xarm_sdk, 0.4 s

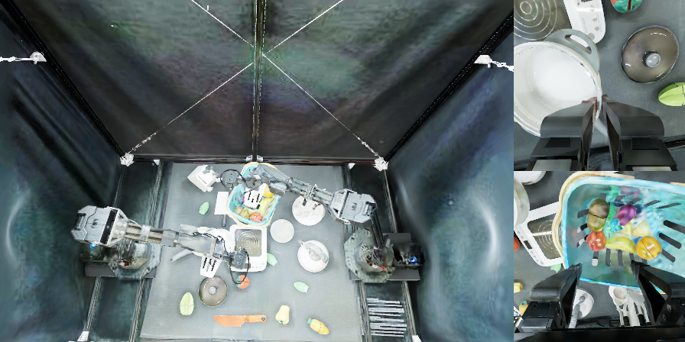R 178 -4 177, -6 9 -99, 97 -25 -8, 65. L -34 145 145, -1 3 -100, -97 25 1, 2. Camera -211 11 1255, 43 -2 -90, 1 -100 2
right.set_servo_cartesian([178.5, -4.0, 177.2, -175.5, -3.9, 75.2])
right.set_gripper_position(850)
left.set_servo_cartesian([-33.7, 144.8, 144.7, 179.2, 1.7, -104.4])
left.set_gripper_position(24)

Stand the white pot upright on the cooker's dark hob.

right.set_servo_cartesian([178.6, -4.4, 177.1, -175.5, -3.9, 75.2])
left.set_servo_cartesian([-54.6, 76.3, 131.7, 179.4, -0.2, -101.4])
left.set_gripper_position(0)
